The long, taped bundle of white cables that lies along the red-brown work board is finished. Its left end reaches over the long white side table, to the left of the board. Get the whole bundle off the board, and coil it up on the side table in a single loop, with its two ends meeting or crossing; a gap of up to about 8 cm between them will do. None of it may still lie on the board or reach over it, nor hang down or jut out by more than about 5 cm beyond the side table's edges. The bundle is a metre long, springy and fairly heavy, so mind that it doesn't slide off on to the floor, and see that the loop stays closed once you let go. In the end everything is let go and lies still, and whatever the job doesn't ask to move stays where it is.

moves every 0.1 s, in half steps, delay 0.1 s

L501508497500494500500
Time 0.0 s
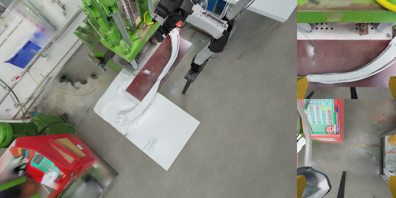C575 R568671492463589526557499582094 L495671394461588527558500582094

L503516493501488497500
L504526488502476496500
L506526484503466498500
L510532479503456498500
L510536476503450498500
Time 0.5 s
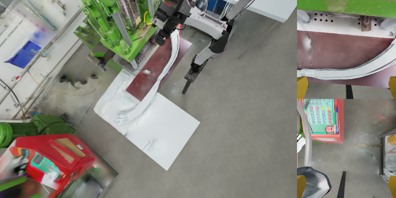C575 R568671492463589526557499582094 L496678392464591523549497587094

L509540474502446496500
L507540474502444496500
L505540475502444496500
L507538474503442498500
L508536476503442498500
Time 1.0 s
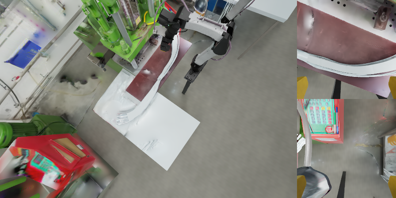C575 R568671492463589526557499582094 L499690388466593512519495598094

L508536476503442498500
L505536475503442498500
L503538476502442499500
L503536476502442499500
L504538478502442499500
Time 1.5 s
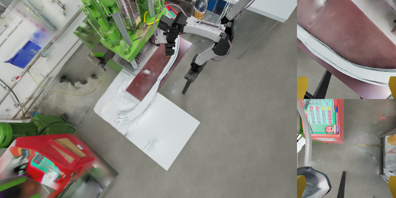C575 R568671492463589526557499582094 L501700384471596501485494599094

L504540478502442499500
L504542478501442497500
L503544476501444497500
L502546477499444496500
L503548476499444496500
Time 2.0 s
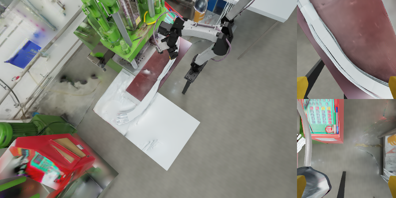C575 R568671492463589526557499582094 L504710381478597493453496588094

L502550474499442496500
L499532477499456498500
L499528477499460498500
L497526481500464500500
L498530479499464498500
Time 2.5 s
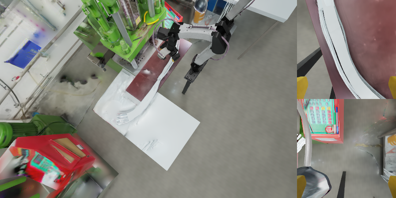C575 R568671492463589526557499582094 L506718378486598489431498572094

L499522484497472499500
L498518487498476501500
L497514488498478501500
L498516487500480500500
L498518487499480498500
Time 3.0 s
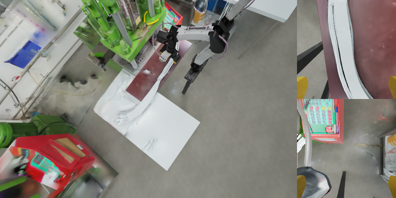C575 R568671492463589526557499582094 L507723376490599487421500562094

L498514489500484500500
L496512491500484500500
L497512492500484500500
L497510492500488500500
L498506494500490500500
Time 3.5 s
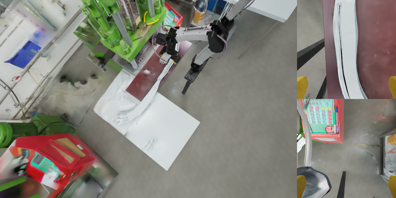C575 R568671492463589526557499582094 L507725375493599485417502555094

L497502495499494503500
L495502496
L495502496
L495500496
L498500497
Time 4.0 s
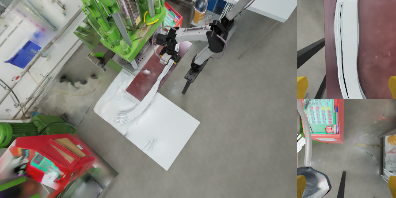C575 R568671492463589526557499582094 L507726375493599485415502553094

L498500497
hold
hold
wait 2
L497516495
L497532492
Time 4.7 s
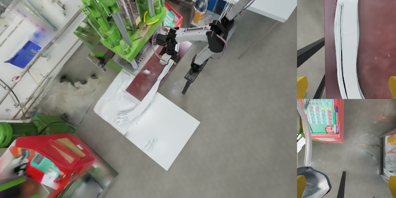C575 R568671492463589526557499582094 L507726375492599486415501552094

L499550488
L501562487
L505546489498502494500
L505540489498504494500
L498538494
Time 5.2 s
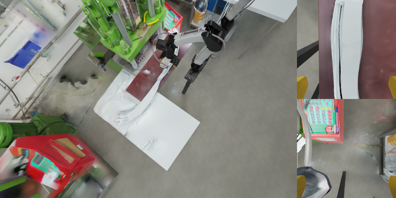C575 R568671492463589526557499582094 L506736373492599485413500550094

L501540494498506497500
L507528496498506494500
L504522495499504496500
L498520497
L501522497
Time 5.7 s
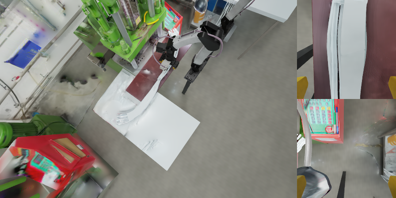C575 R568671492463589526557499582094 L505742372492599485413500550094

L503522498499506496500
L503518498499506496500
L502518499499506496500
L502518499
L502516499
